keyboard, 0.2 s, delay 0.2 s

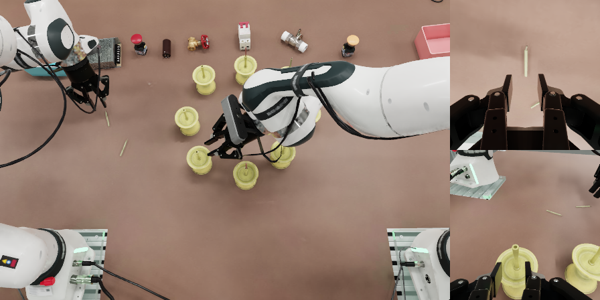R -77 923 320, -76 62 -19, -25 0 97, 32. L -446 990 495, 13 91 -39, 95 0 31, 31. Camera 1051, -4 95 32, 100 4 0

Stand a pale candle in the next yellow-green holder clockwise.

R> r1 w1
